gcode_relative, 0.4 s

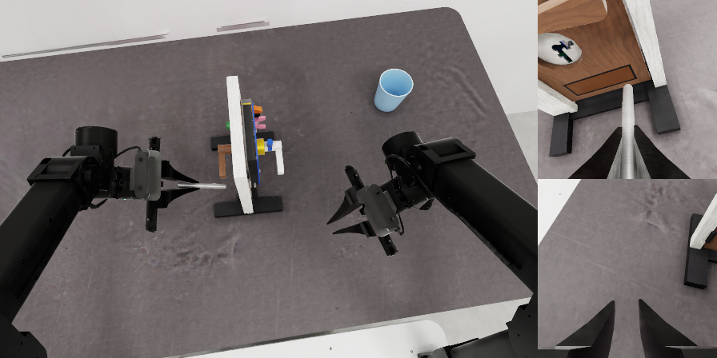R 277 -147 104, -16 75 -64, 97 23 2, 18. L 396 119 110, 7 -79 -61, -93 17 -31, 10. Camera 149 -6 747, 35 -4 -94, -14 -99 -1

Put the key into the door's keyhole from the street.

T1 G91 G1 X0.0 Y0.0 Z0.0 A0.0 B0.0 C0.0 S18.3
T2 G91 G1 X60.4 Y-19.2 Z5.6 A-17.5 B15.3 C1.0 S0.0
